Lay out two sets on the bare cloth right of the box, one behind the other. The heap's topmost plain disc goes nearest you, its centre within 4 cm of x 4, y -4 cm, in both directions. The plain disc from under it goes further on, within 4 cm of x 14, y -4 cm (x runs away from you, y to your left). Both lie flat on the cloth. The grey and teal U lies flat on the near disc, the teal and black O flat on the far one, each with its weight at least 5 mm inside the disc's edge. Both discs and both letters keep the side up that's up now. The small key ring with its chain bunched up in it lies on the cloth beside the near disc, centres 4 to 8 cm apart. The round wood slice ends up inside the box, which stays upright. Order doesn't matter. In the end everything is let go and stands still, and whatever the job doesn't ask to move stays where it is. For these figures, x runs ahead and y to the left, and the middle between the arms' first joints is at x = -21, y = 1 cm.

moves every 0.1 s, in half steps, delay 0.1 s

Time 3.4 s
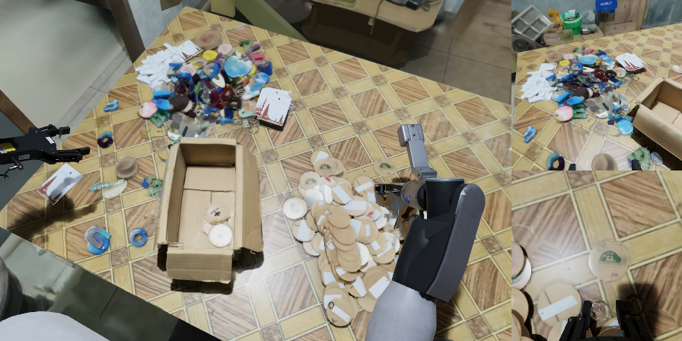C561 R585690344501587549600499501031e553654241 L408646348557558558572499430071e368650240

hold
hold
hold
R499504498
R500504500
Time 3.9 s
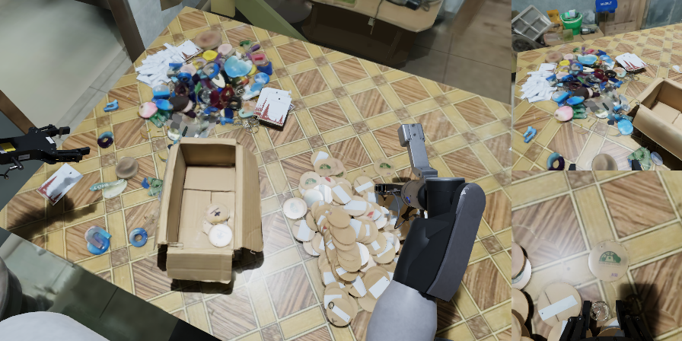C561 R585690344500587549600499501031e553654242 L408646348557558558572499430071e368650240

R500504500
R498506501
R497506499
R499508498
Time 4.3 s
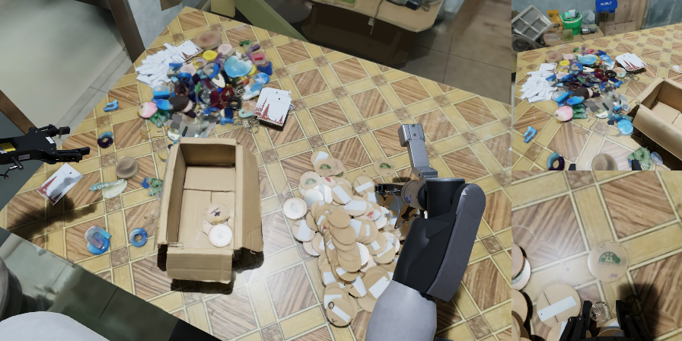C561 R585690344501587549600499501031e553654241 L408646348557558558572499430071e368650240

R496508497500500500469
R494508496500500500469
R495506498498500501480
R496506497498500501480
